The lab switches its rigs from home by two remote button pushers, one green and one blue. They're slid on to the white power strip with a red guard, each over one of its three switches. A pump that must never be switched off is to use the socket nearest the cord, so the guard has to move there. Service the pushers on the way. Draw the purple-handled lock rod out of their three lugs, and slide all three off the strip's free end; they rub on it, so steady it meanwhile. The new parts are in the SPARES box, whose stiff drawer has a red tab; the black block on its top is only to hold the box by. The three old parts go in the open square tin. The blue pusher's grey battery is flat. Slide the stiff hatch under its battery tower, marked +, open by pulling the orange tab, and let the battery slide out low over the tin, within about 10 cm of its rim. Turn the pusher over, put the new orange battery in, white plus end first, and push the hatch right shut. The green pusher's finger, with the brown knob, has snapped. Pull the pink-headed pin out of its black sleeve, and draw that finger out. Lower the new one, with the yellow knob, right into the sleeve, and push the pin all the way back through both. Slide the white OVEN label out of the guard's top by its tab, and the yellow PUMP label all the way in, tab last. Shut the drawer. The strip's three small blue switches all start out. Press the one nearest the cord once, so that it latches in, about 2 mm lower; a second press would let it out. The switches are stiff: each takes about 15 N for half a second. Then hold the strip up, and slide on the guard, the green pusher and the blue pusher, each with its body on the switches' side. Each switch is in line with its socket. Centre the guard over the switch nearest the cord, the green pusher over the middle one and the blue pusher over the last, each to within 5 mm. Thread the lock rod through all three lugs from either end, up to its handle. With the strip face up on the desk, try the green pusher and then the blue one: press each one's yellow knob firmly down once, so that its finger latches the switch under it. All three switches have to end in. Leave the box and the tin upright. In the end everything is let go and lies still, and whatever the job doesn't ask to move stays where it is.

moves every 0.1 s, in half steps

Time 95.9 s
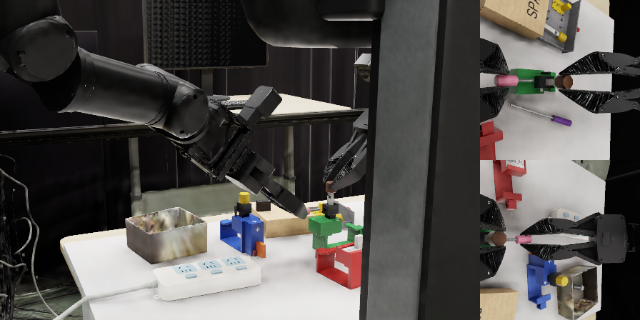C512 R538570510433565464453501588017e631485479 L527582504568564536547500412012e441501415

R496470500 L496502496
R496478500
R496488500
R496494500
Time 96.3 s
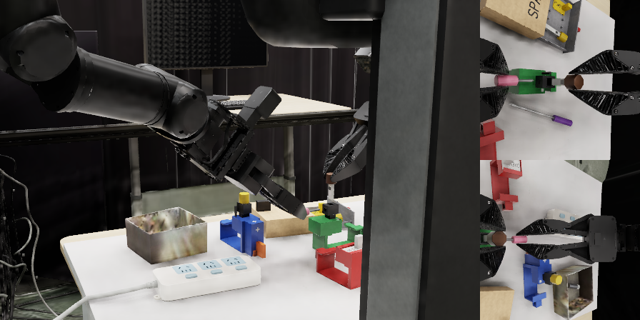C512 R538567510433565464453501588017e633483479 L527582503567564536547500412012e441501415

R496496500
R496496500
R496496500
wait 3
R486496499 L507500488
R472492500500502502490 L512500475
R438484499500508502490 L520502453
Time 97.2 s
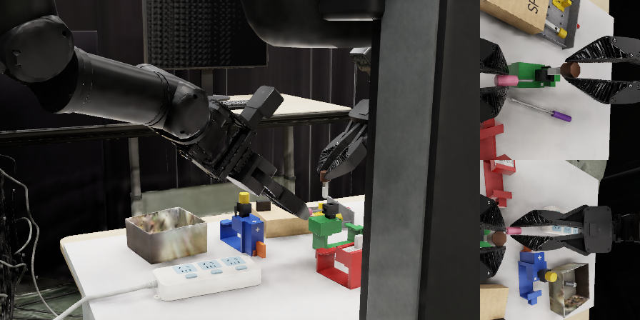C512 R534566510432565465455501589017e632484479 L528582500568564537547500412012e441502413

R414478497500512500490 L527504438
R386468493502512500490 L529504440
R374464494502514500490 L522502452
R366468492502514504490 L510502475
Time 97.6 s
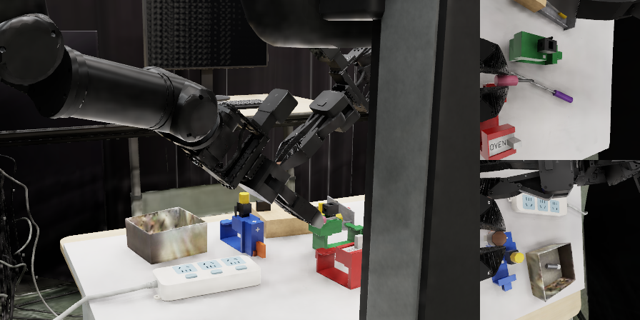C512 R512561510429566474466501594017e624491479 L533582490568564536547500412012e440502407

R366480494502514504490 L503502490
R370502492500516502490
R370518494500516502490e399556486
R376538493500514502490e393550482
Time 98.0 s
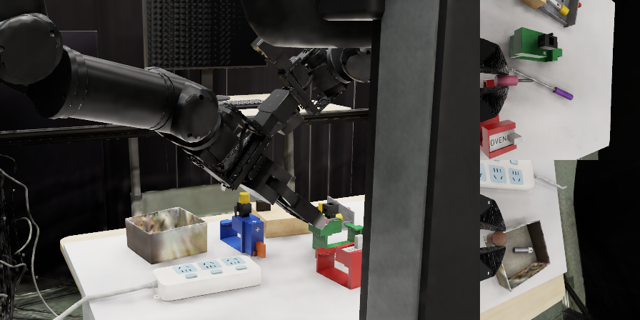C512 R485563509426565483477500597017e606501478 L533582490568564536547500412012e440502407

R380548493500516502490
R402546495498514500490
R418538494498510500490
R450526500500506500490
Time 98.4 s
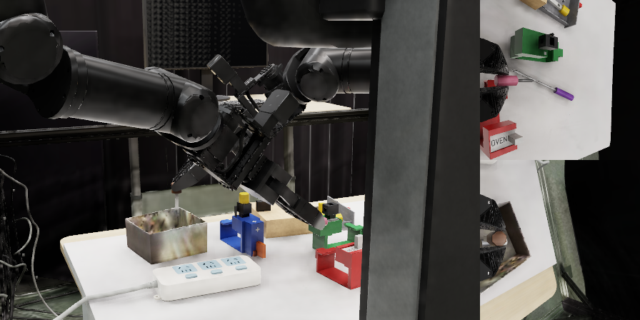C512 R468571508424564489486500599017e590507475 L533582490568564536547500412012e440502407

R472514498
R492508503
R496502502
hold
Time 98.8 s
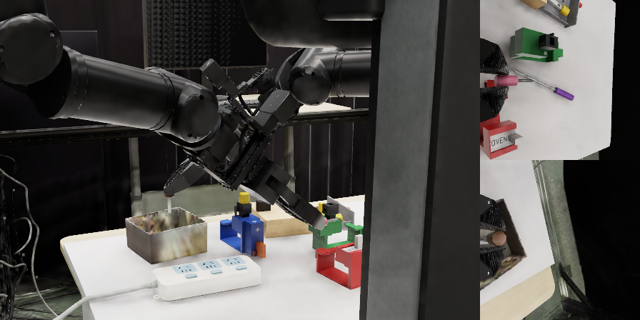C512 R464573508424564490487500599017e586507475 L533582490568564536547500412012e440502407

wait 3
R500508500
R500514500
R500532500
R500544500
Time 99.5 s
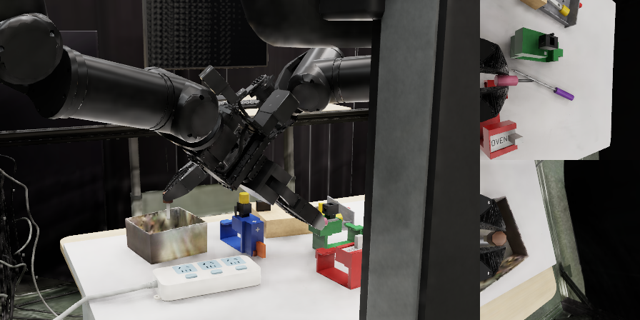C512 R464575508424564490487500599017e585507475 L533582490568564536547500412012e440502407

R504550498500502498490
R504548500e491496513
R502532498e495494518
R504522502
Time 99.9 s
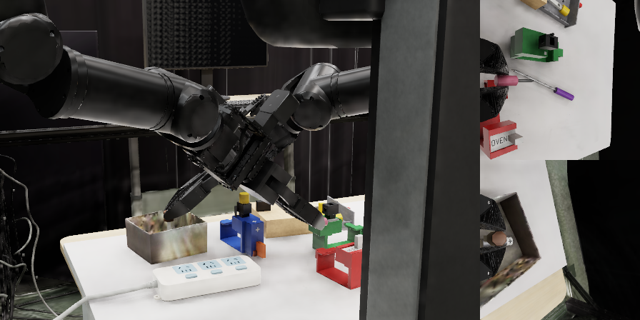C512 R464584508424564491488500599017e583507477 L533582490568564536547500412012e440502407

R502508502500500498514
R502504500498500498509
R498498500500500500507
hold
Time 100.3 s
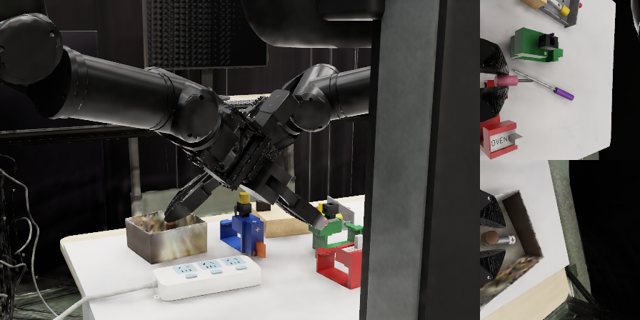C512 R464585508424565491488500599025e583506477 L533582490568564536547500412012e440502407

hold
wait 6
R508494499
R516488501
R538472507
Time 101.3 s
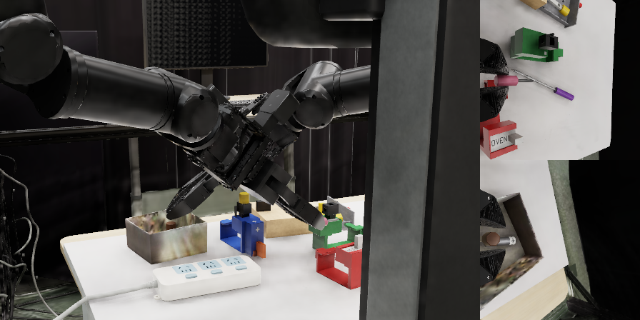C512 R466583508424565491488500599025e586506477 L533582490568564536547500412012e440502407

R553460510
R573446520500498494500
R584440524503498490500
R593442541505496486500
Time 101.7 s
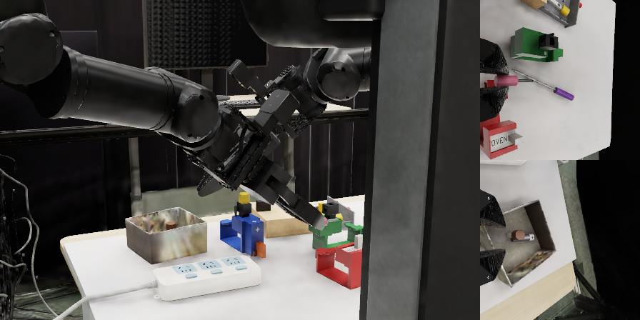C512 R479574512427568491487500599025e598504478 L533582490568564536547500412012e440502407

R603456544505494482500
R608482556507494481500 L493500512
R610500558506494478500 L488500525
R614524559506494476500 L476498546
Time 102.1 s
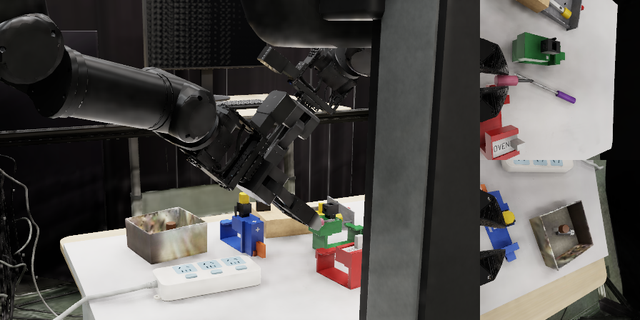C512 R504571522440579490482499598025e612495485 L531583492568565535547500412012e440502408

R614532561508494477500 L469496562
R618542557506496476500 L469498560
R618542557504494476500 L476496550
R618542557504494474500 L488496527
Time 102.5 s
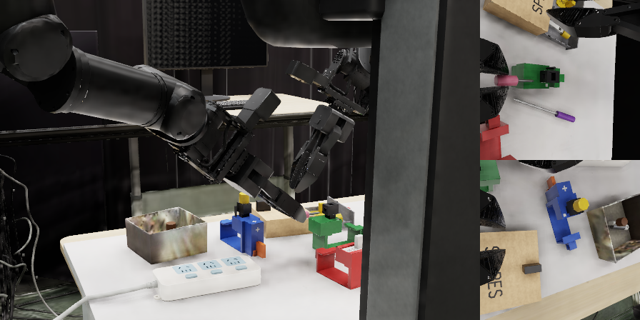C512 R528579533455589490477499597025e618489489 L526583502567565536547500412012e440501414

R618540559504494474500 L495496512
R604536552504494478500
R595532547504496480500
R566522531501498486500e502496502
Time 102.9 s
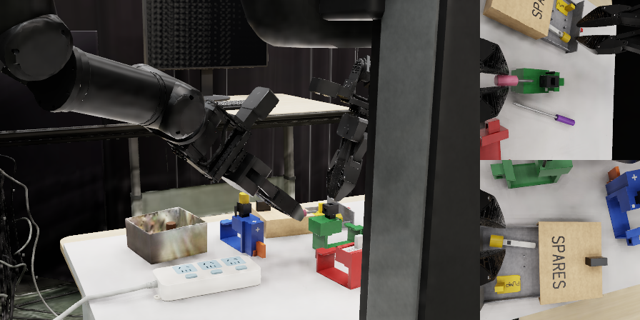C512 R547586542469595491473500596025e620485493 L525583502567565536547500412012e440501414

R543514521501500492500e500502500
R517506511
R508502503
hold
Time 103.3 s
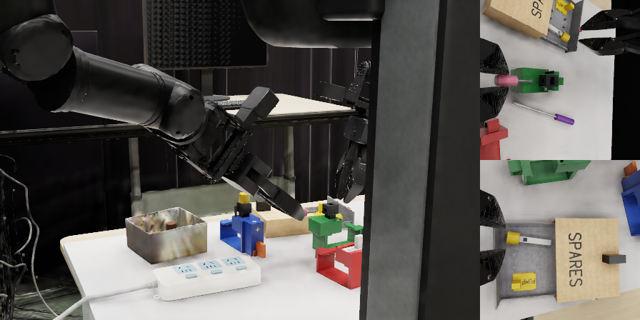C512 R551588544471595492473500596025e620485493 L526583502567564536547500412012e440501414

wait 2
R502504500500498500500
R500510500500496500500
R496522498500494500500
R492530497500492500500
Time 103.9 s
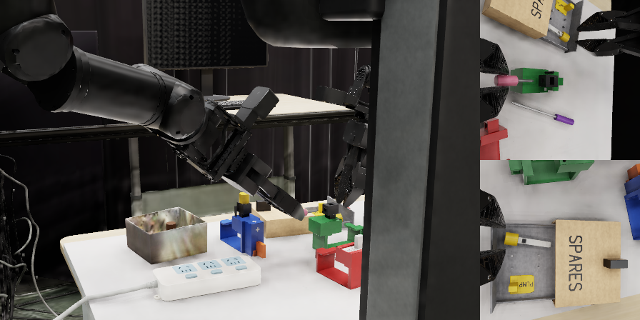C512 R550590544471595490469500595025e618486493 L526582503567564536547500412012e440501414

R492534497
R492536499500496498500
R492530497
R492522499
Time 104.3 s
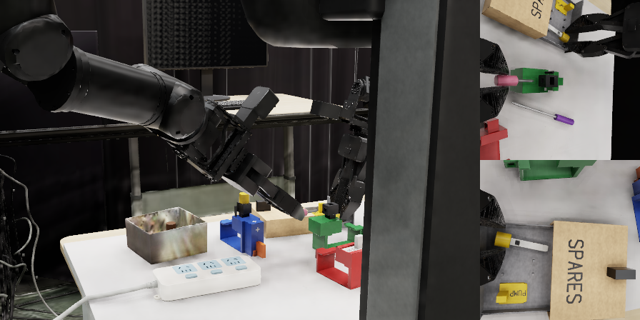C512 R549597543472595489467501594025e614489493 L526582503567564536547500412012e440501414

R496514502
R498508504
R500504502500500500475
R500502502500500500475
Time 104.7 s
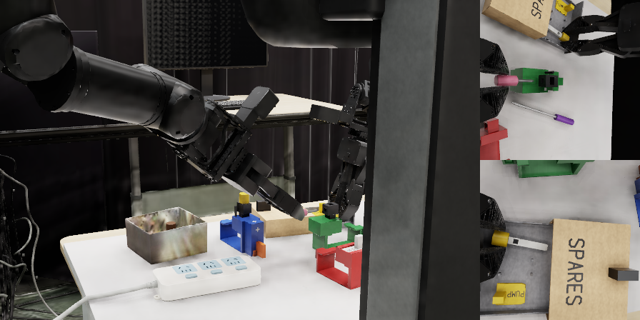C512 R548598543472595489467501594020e613490493 L526582503567564536547500412012e440501414

R500500502502500500482
R500500502502500500482
R500500502500500500482
hold
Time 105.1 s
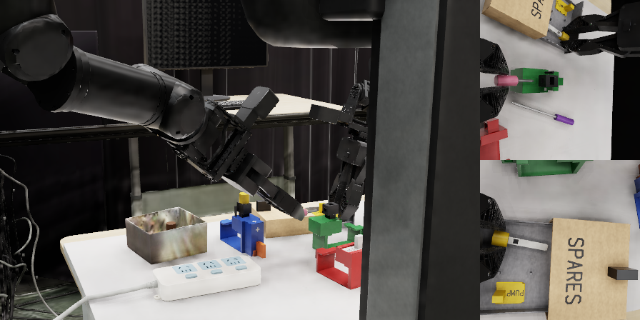C512 R548598543472595490467500594020e613490493 L526582503567564536547500412012e440501414

hold
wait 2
R500500500500500500514
R500500500500500500505
hold
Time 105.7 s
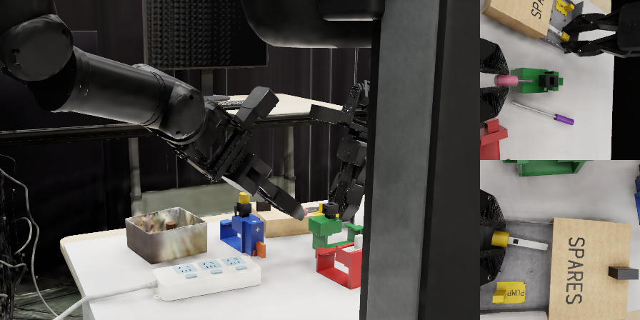C512 R548598543472595490467500594025e613490493 L526582503567564536547500412012e440501414

hold
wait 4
R500500500500502500500
R500500500500504500500
R498498500502512500500
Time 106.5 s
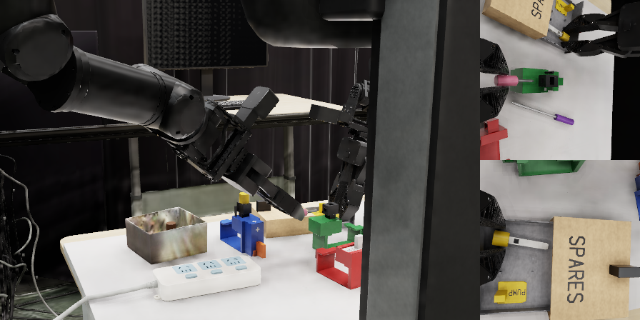C512 R548598543472595491470500595024e613490493 L526582503567564536547500412012e440501414

R498498498502518498500
R498498496500518498500
R496496498500518500500
R496498498502512500500
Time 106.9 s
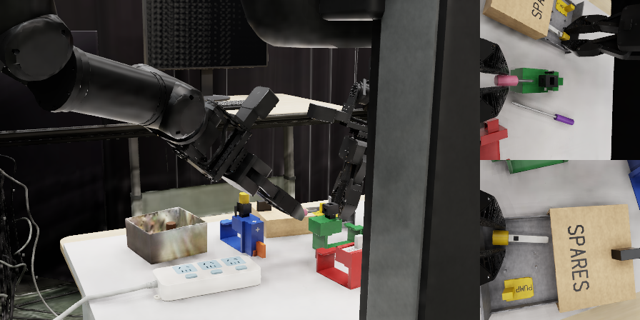C512 R548598544472596494481500598024e614491491 L526582503567564536547500412012e440501414

R496500496502506500500
R498500498500502500476
R498500500500500500476
R498500500500500500484
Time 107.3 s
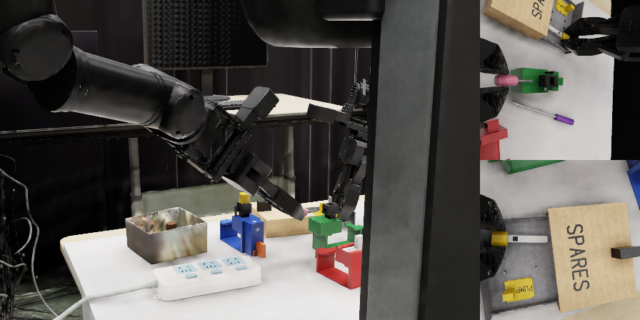C512 R548598543472596496484500599017e614491490 L526582503567564536547500412012e440501414

R498498500500500500484
R500498500500500500484
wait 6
R502494500
R504486500
R508472501
R512460501500498502490
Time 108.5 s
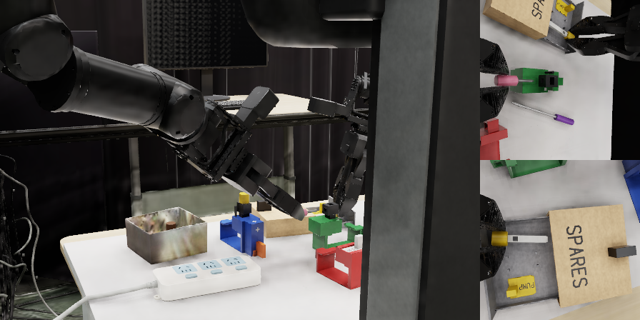C512 R549595543472596496484500599017e616490490 L526582503567564536547500412012e440501414

R512452501504486504490
R512450501506474506490
R506456500509460513490
R506462502513450515490
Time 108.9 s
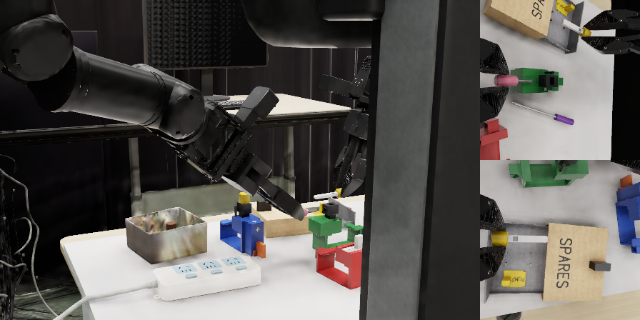C512 R549583543465594493461492592017e624483492 L526582503567564536547500412012e440501414

R510468501513444515490
R508468503515442517490
R510468507517442519490
R508468507519444519490
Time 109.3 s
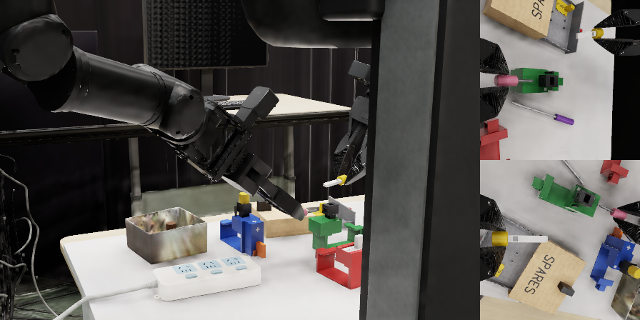C512 R550577542458590487431477568017e626478494 L526582503567564536547500412012e440501414

R504474504520446522490
R500478500520446524490
R497486490522448524490
R491488485524450524490
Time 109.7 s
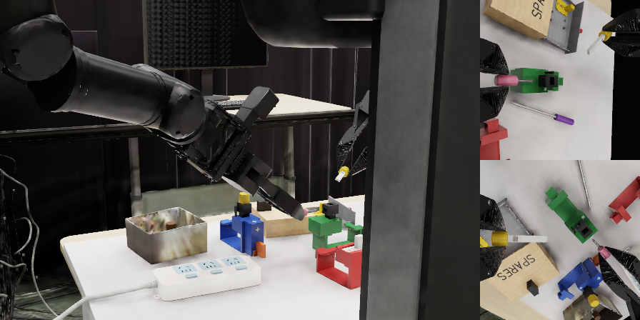C512 R550572539448583481415453525017e622477500 L526582503567564536547500412012e440501414

R488488477526450526490
R486486477526448528490
R486484475528450528490
R482482475530450530490
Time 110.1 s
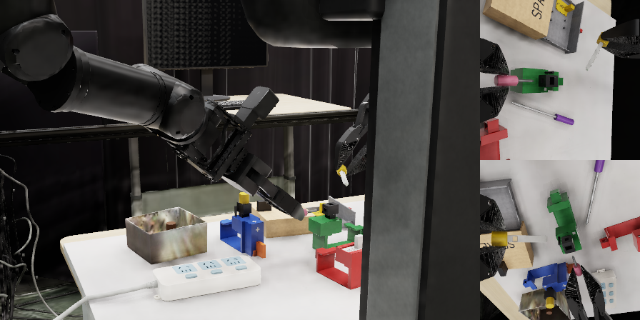C512 R547569534440576476425436482017e621475502 L526582503567564536547500412012e440501414

R484482467530450530490
R489486463530450530490
R489488459532452530490
R491492455532454530490
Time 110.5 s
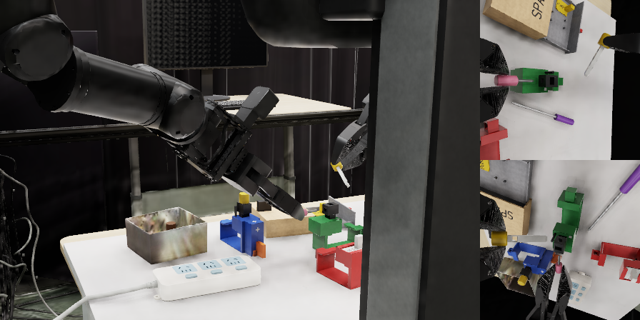C512 R544566530433569473450431448017e626471500 L526582503567564536547500412012e440501414

R492490451532454532490
R494490453532456532490
R495492456534458533490
R495492458534460533490
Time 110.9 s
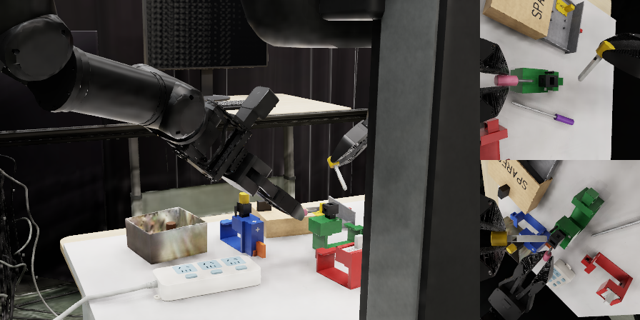C512 R541563522426558466494444417018e632470495 L526582503567564536547500412012e440501414

R495492456535462535490
R495494458535464535490
R499498460535466535490
R495496462537468535490e494536473
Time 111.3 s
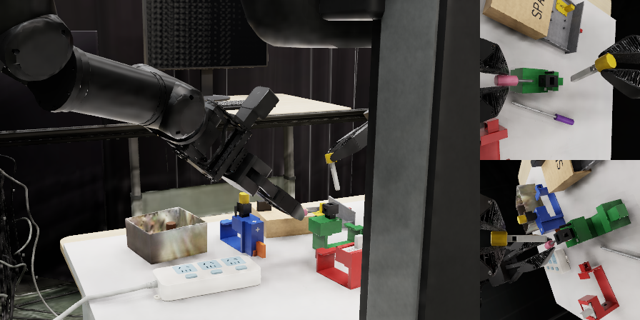C512 R539559515421548461530474408018e633473491 L526582503567564536547500412012e440501414

R495500465534472533490e488542475
R494504471530476530490
R499514482521484520490
R501520488513490511490
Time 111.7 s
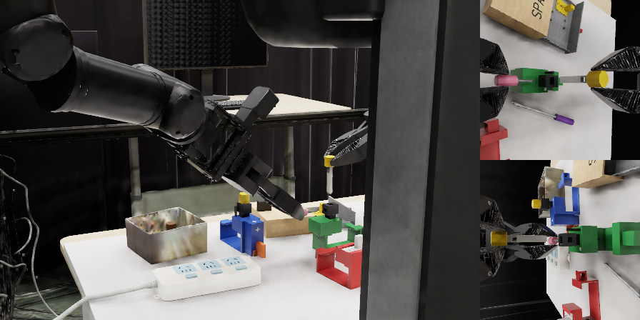C512 R538560510419541457546498411017e630480488 L526582503567564536547500412012e440501414

R500518494506496504490
R500514498
R502508498
R502504498
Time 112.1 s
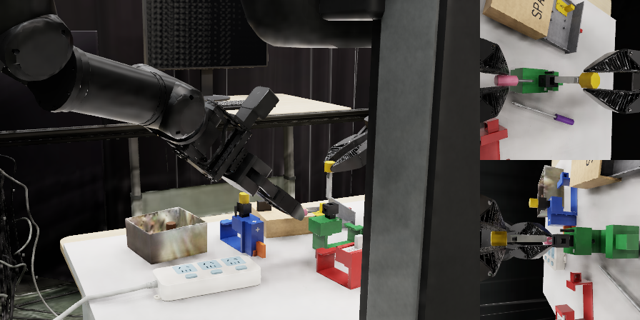C512 R538562510419540457547501412018e628483487 L526582503567564536547500412012e440501414

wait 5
L502500502
R500502500 L504502502
R502504500 L506502504
R502504500498502502490 L508502507
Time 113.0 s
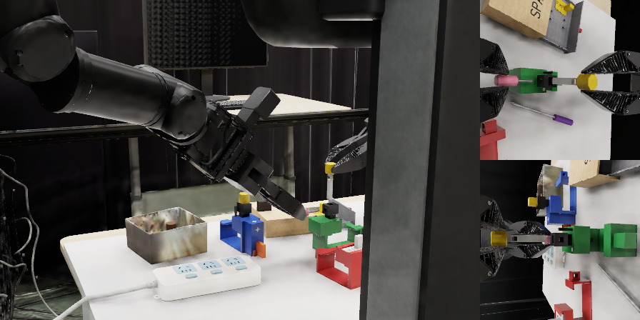C512 R538563509419540457547501412018e627483487 L527583503568564536547500412012e441501415

R502504500 L508500505502502500490
R502506500 L506502502
R502506500
R502508500
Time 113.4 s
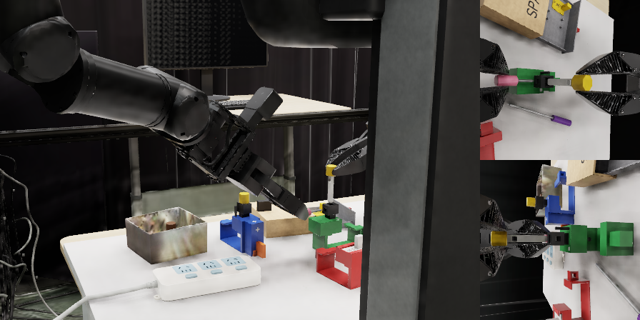C512 R538564509419539457547501412018e627484487 L527583504568564536547501412013e442502416

R502512500
R500516502
R500524502
R500528502
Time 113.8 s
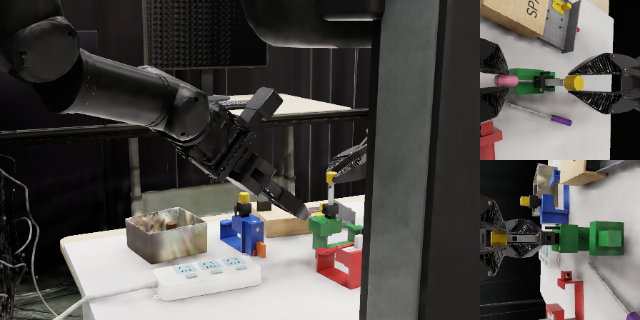C512 R539568509419539457547501412018e623487487 L528583504568564536547501411013e442502416

R500532502
R498536502
R498534502
R500530504
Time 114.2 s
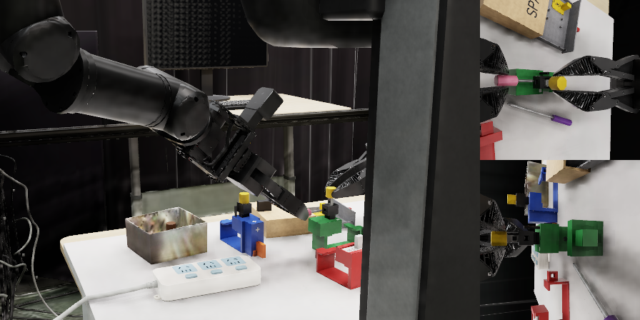C512 R539575509419539457547501412018e616492486 L528583504568564536546501411013e442502416

R500522504
R500516504
R500508504
R500506504
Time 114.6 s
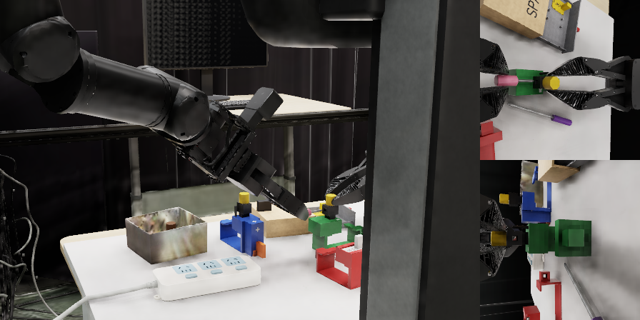C512 R539577509419539457547500412018e612495486 L528583504568564536546501411013e442502416

R500502504
hold
hold
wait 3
L500500500498500498490
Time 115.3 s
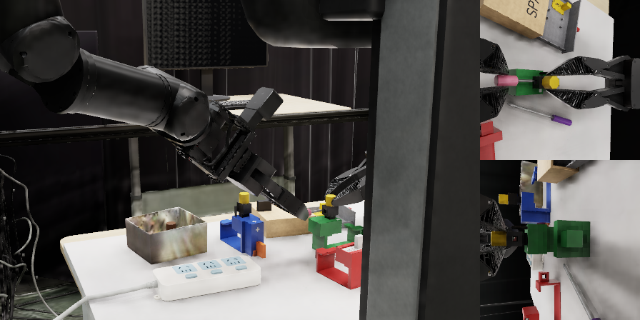C512 R539578509419539457547500412018e611495487 L528583504568564536546500411013e442502416

L502500498
L504500502
L506498502
L508500505
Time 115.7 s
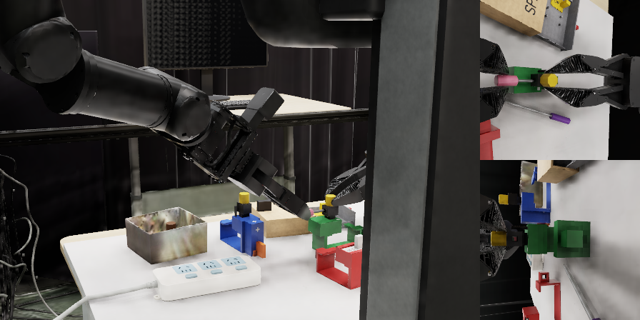C512 R539578509419539457547500412018e611495487 L529583504569564535546499411013e442502416

L508500505
L510500507
L510500507
L510500507
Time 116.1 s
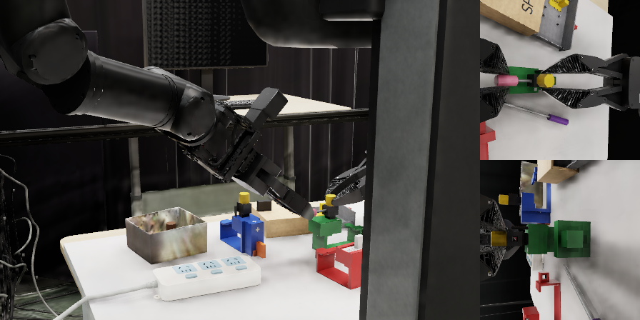C512 R539578509419539457547500412018e611495487 L530583505568564535546499411013e444502417

L512498507
L512498507
L514498507
L514498507
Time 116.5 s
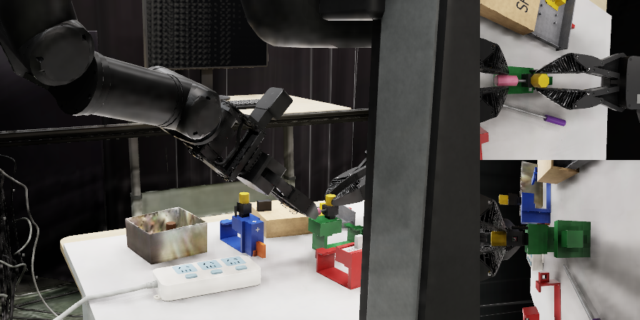C512 R539578509419539457547500412018e611495487 L532583506568564535546499411013e445503418

L515498507
R498500498 L514498507
R496500498 L514496507
R494500496 L514494505
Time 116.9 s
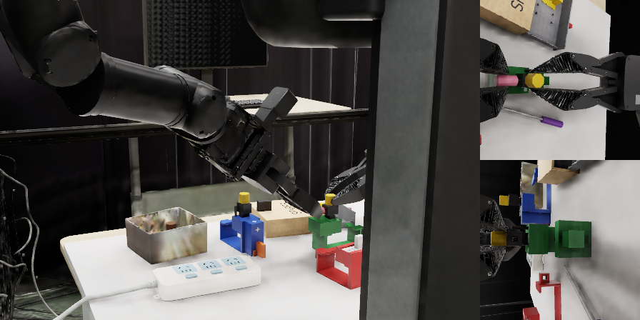C512 R538577510419539457547501412018e611495487 L534583507568564536547500412012e447503420

R494500494 L514492503
R494500494 L512492501
R494500494 L512492501
R496500494 L512492499
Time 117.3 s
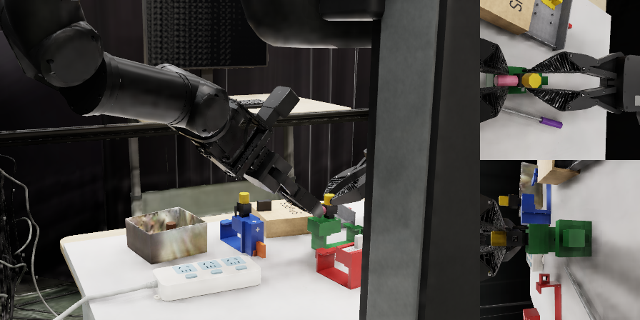C512 R538577510419540458546500411018e612495487 L535583507568565535547500412012e447503420

R496500496 L510494499
R498500496 L508494499
R500500496 L506496498
R500502496 L504498498
